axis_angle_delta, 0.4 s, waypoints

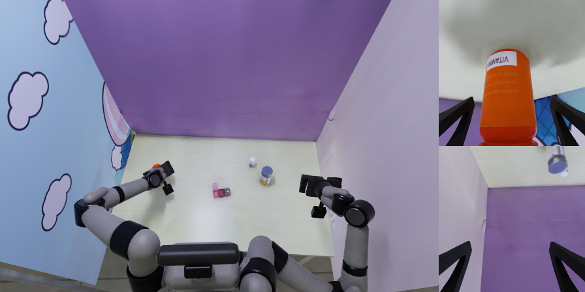R 306 -401 350, 74 -9 -67, 12 99 0, 89. L 496 265 60, 49 32 -81, -53 85 1, 89. Camera -112 -50 1212, 55 0 -83, -1 -100 -1

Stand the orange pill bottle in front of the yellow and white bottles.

right rotation: 0.44 0.49 0.75 0.7; gripper: 9.0
left position: 0.3 -0.1 0.0; rotation: -0.94 -0.34 -0.06 1.1; gripper: 9.0
